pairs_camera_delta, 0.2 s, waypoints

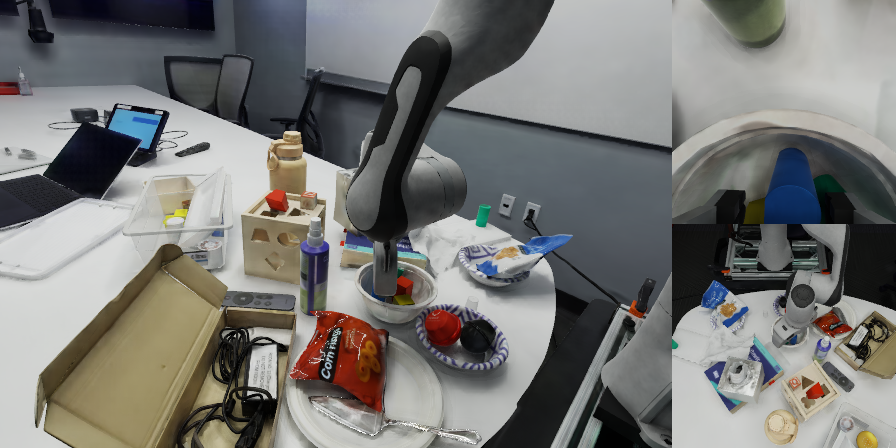R 88 108 697, 1 90 43, 9 -43 90, 45. Camera 459, 6 -89 -44

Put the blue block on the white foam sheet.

position x=-3 y=+6 z=+7 rotation rx=-0.2 ry=-0.2 rz=-0.2 grip=-1
